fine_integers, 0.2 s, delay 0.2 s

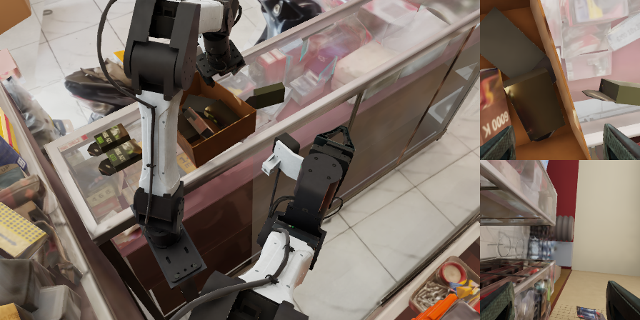R 334 62 392, 83 52 -18, 16 10 98, 63. L 311 456 251, 16 21 -96, 99 -4 16, 63. Camera -33 -198 957, 29 48 -83, 85 -52 0
33441,6165,39208,9821,17821,14779,6346,31119,45564,25138,-21955,-21536,-4173,6303

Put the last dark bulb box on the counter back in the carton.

33425,6159,39192,9823,17822,14780,6452,37026,44964,25584,-28501,-12599,-3666,5456
